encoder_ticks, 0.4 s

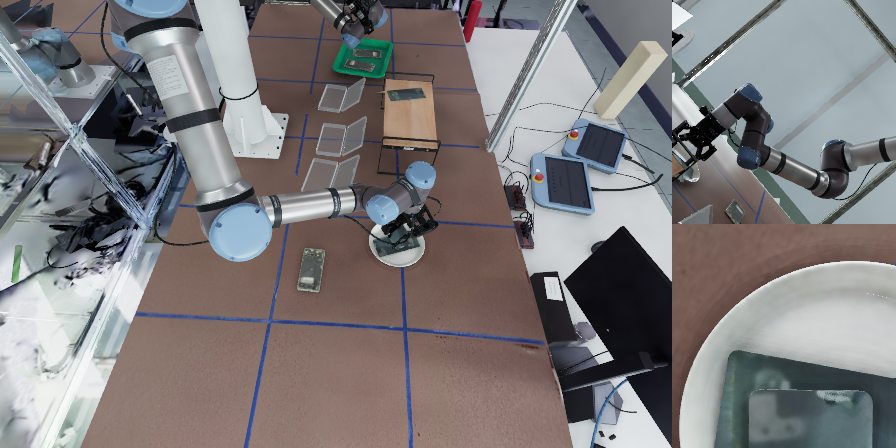R joints 59 -71 77 -65 132 102, 593 -475 36, -3 9 -100, -86 -50 -2, 78. L joints -51 -108 -81 -229 -121 -90, 418 248 351, 0 -100 0, -64 0 77, 88. Camera 418 -1109 991, -3 56 -83, 100 7 1
2723,1246,2923,1303,3551,3204,78,1472,816,1129,-560,666,1029,88

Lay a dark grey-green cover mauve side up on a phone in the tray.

2714,1250,2893,1336,3549,3215,51,1472,816,1129,-560,666,1029,88
